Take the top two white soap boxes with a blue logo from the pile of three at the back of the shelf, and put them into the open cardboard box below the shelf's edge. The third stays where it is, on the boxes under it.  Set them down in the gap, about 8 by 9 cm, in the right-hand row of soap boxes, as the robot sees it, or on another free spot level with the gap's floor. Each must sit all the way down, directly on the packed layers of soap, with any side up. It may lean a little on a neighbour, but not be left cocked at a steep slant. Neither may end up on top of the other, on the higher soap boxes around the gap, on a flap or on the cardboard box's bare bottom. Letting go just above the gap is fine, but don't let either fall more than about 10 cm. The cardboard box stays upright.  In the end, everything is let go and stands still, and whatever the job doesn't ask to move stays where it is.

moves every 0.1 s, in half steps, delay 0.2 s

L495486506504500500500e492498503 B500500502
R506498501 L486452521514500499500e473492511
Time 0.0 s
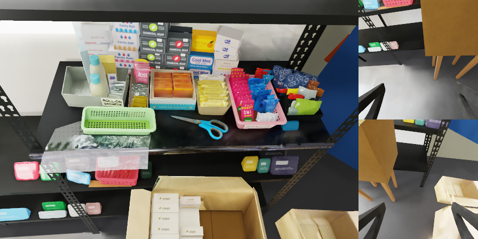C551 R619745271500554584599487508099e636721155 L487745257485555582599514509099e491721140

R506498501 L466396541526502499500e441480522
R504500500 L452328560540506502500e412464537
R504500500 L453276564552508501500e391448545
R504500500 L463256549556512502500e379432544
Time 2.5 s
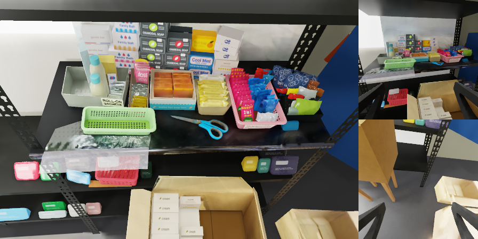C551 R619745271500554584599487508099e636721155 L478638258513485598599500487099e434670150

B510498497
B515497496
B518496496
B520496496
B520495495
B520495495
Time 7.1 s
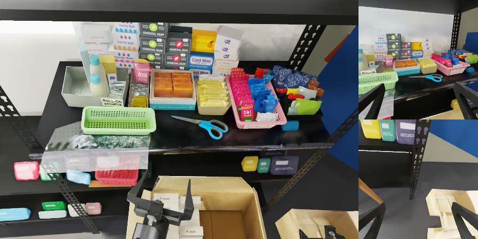C551 R642745317509554584599487498099e648721200 L501638319522485596597500478099e446670216

B520495495
B520495495
B520495495
B520495495
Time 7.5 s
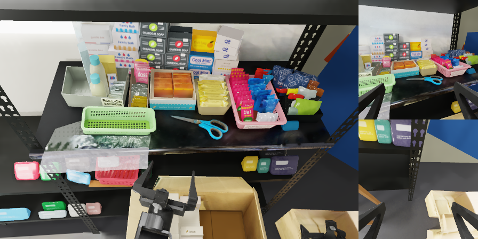C551 R644745321510554583599487497099e649721204 L503638324523485596597500477099e447670222

B520495495
B520495496
B520495495
B520495495
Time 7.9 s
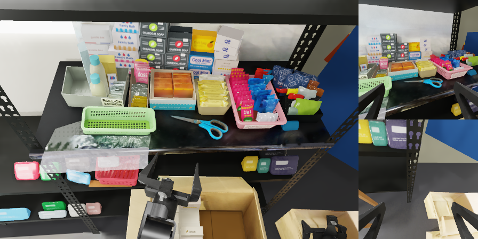C551 R647745325510554583599487496099e650721208 L506638330524485596597500476099e449670228

B520496495
B520496495
B520496496
B520495496
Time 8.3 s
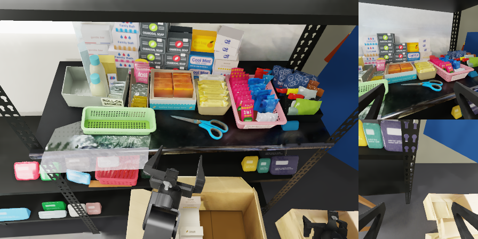C551 R649745330511554583599487495099e652721212 L509638335525485596597500475099e451670234

B520495495
B520495495
B521495495
B521495495
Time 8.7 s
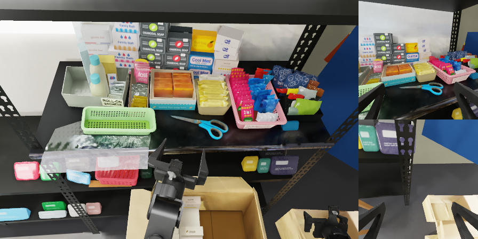C551 R652745334512554583599487494099e653721216 L511638341526485595597500474099e452670240

B521495495
B520495495
B520495495
B520495496
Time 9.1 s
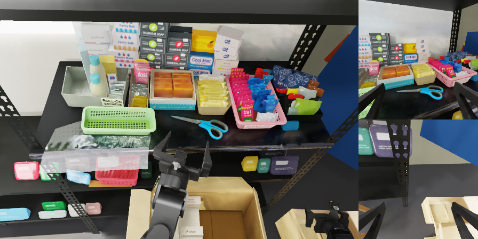C551 R655745338513554583599487493099e655721220 L514638347527485595596500473099e454670246

B520495496
B520496495
B520496495
B520496495
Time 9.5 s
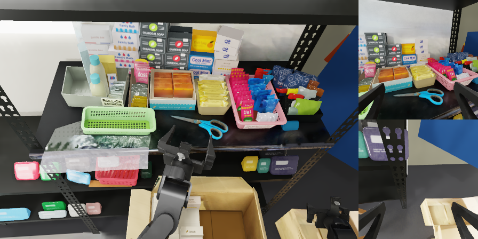C551 R657745342514554583599487492099e656721225 L517638352528485595596500472099e456670252

B520495495
B520495495
B520495495
B520495496
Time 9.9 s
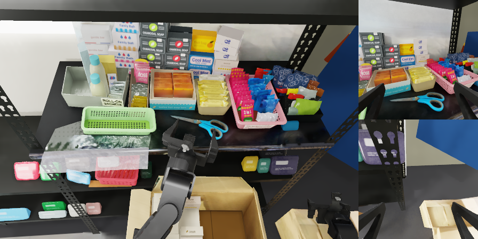C551 R660745346514554583599487491099e658721229 L519638357529485595596500471099e457670258

B520495495
B521495495
B521495495
B521495495
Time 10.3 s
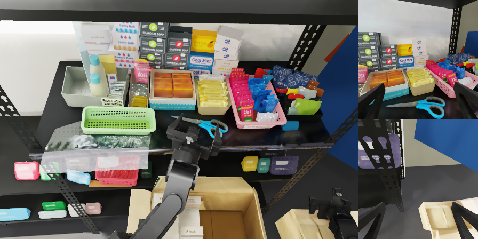C551 R663745350515554583599487490099e660721233 L522638363530485594595500470099e459670264

B520496495
B520496496
B515497497
B510497498
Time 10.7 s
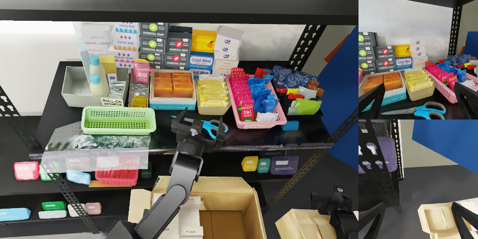C551 R666745354516554582599487489099e661721237 L525638368531485594595500469099e461670270

B506498499
hold
hold
hold
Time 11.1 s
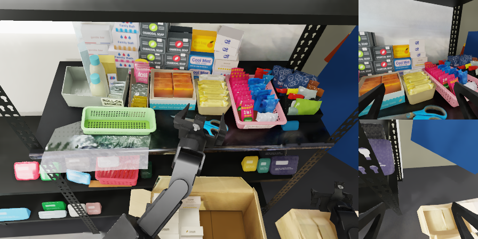C551 R667745357516554582599487489099e662721239 L527638371531485594595500469099e463670274

hold
L509498529
L517494557502502500500
L519492579504502498500
L505506560
L504506560500496498500
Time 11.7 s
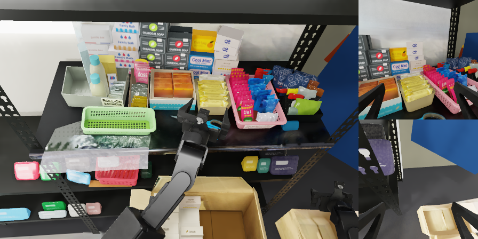C551 R667745357516554582599487489099e662721239 L530636377533483593594501466099e465671279

L512502567502498500500
L519498579502500498500
L507504558
L505506558500498498500
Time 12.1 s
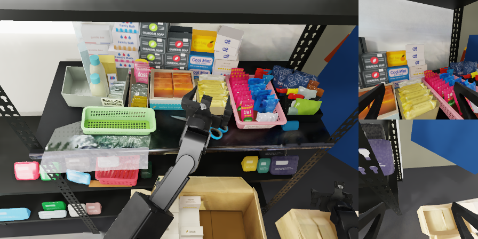C551 R667745357516554582599487489099e662721239 L533635388534481592594501466099e471672288

L514502567502500500500
L520500581502500498500
L507502558
L504508560500496500500
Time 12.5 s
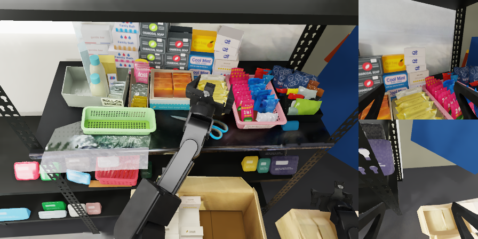C551 R667745357516554582599487489099e662721239 L537633400535479591593501465099e478671297

L512504567
L519502577500500498500
L513502557
L503510552
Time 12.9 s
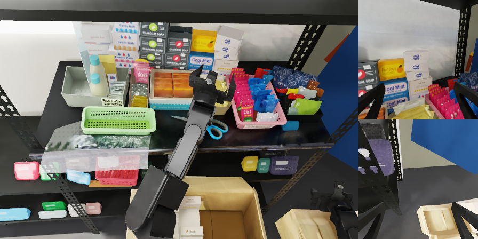C551 R667745357516554582599487489099e662721239 L540632411535476591593501464099e484668305

L504510546500498500500
L508504543
L507508535
L505508530
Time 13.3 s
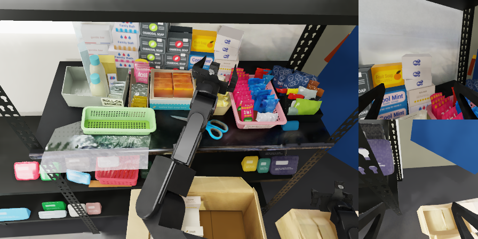C551 R667745357516554582599487489099e662721239 L542631420535475590593501464099e490665311

L504506524
L506506522500500500500
L506504520
L504506520
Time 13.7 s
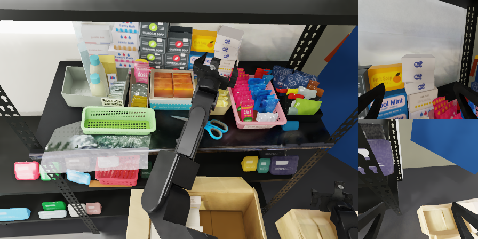C551 R667745357516554582599487489099e662721239 L543631424535475590593500464099e493663314

L506506520
L505504514
L505506508
L502506504
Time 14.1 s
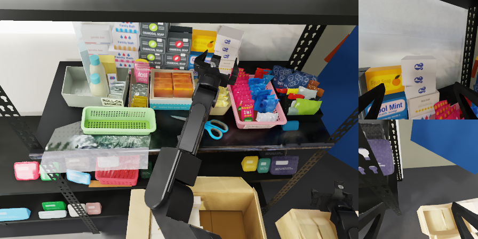C551 R667745357516554582599487489099e662721239 L543631427535474590593500464099e495662315

L502506504
L502506504
L502506504
L504504502
hold
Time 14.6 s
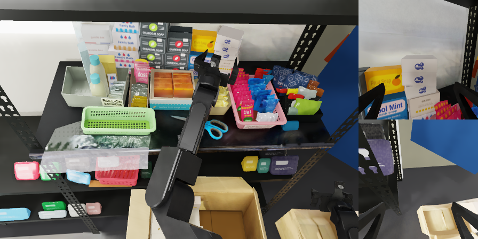C551 R667745357516554582599487489099e662721239 L543631428535475590593500464099e495661316

hold
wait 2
L503502514502502500500
L507502528502506500500
L506506538500504498500
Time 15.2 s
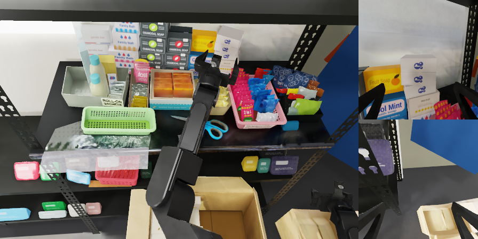C551 R667745357516554582599487489099e662721239 L544631428535474590593501464099e496661316

L500510540500502498500
L504514544
L507512552
L513508551
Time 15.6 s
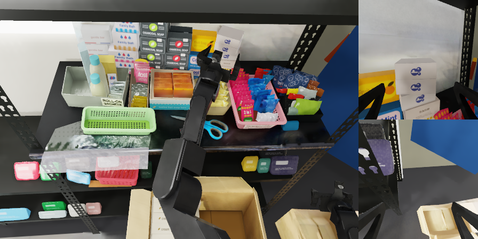C551 R667745357516554582599487489099e662721239 L547631434539472587591501459099e501656321

L513508551
L506514544
L500516540494496499500
L495516531494496501500
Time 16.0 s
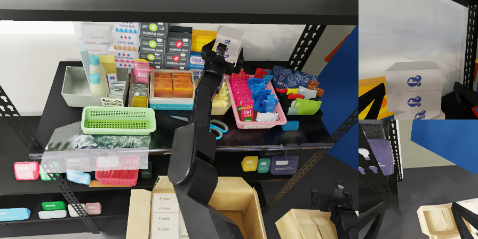C551 R667745357516554582599487489099e662721239 L552630443540471587591501458099e511647326

L496518526494496501500
L496520516
L493522515492496501500
L491524507494496501460
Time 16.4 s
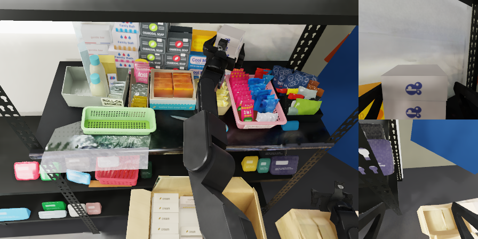C551 R667745357516554582599487489099e662721239 L553629448540471587591501458099e520637330

L491524507494496501460
L496520500498500500460
L494520503496500500460
L496522502496498502460
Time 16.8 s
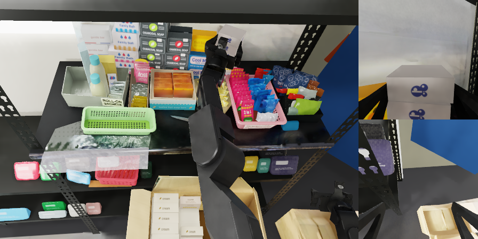C551 R667745357516554582599487489099e662721239 L553629449539471587591500459084e525632331

R501500506506500499500 L496526500500498500460e498514500
R502514500 L500516500
R502510500 L502502500
R502508500 L502486500
